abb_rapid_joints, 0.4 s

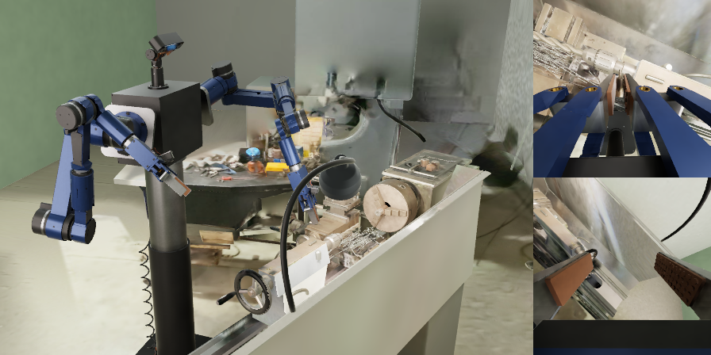R joints 85 -88 -153 76 118 -35, 316 -500 248, 78 2 -62, 32 -87 38, 75. L joints -9 93 -48 97 -69 108, 526 -15 3, 39 -3 -92, 2 -100 4, 9. Camera 938 -1614 750, -32 88 -34, 94 34 0
T_ROB_R: MoveAbsJ [85.1,-88.0,-153.4,76.2,118.3,-35.4], vmax, fine, tool0;
T_ROB_R: g_MoveTo 75.0;
T_ROB_L: MoveAbsJ [-9.0,92.6,-47.9,97.3,-69.2,108.0], vmax, fine, tool0;
T_ROB_L: g_MoveTo 9.4;

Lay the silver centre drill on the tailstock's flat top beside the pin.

T_ROB_L: MoveAbsJ [-8.3,101.5,-36.1,91.9,-60.8,137.0], vmax, fine, tool0;
T_ROB_L: g_MoveTo 4.1;
